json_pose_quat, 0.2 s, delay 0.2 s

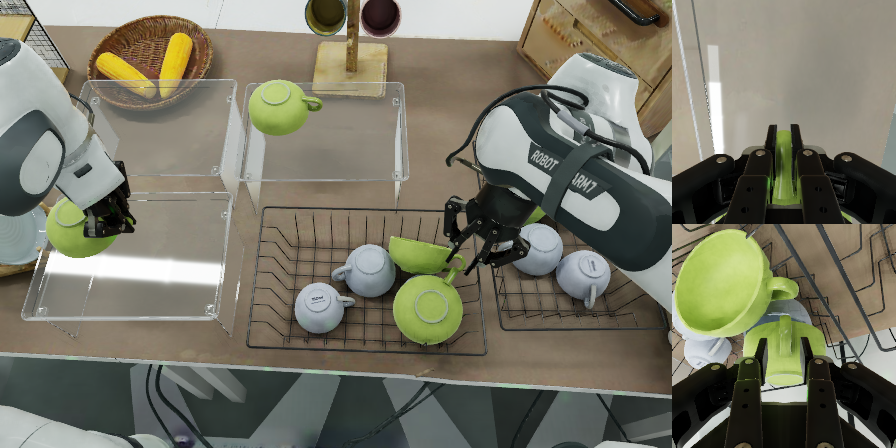R 329 -149 127, -31 32 -90, -54 -84 -11, 30. L 353 379 159, -1 -2 -100, -100 -4 1, 12. Camera -8 4 855, 47 6 -88, 6 -100 -3
{"right": {"position": [0.329, -0.149, 0.127], "rotation": [0.115, -0.938, 0.262, 0.197], "gripper": 0.030}, "left": {"position": [0.353, 0.379, 0.159], "rotation": [0.013, 0.721, -0.693, 0.003], "gripper": 0.012}}

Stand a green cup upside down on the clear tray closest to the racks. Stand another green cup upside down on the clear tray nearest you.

{"right": {"position": [0.322, -0.144, 0.105], "rotation": [0.117, -0.940, 0.261, 0.189]}, "left": {"position": [0.355, 0.378, 0.145], "rotation": [0.000, 0.724, -0.690, 0.011], "gripper": 0.003}}
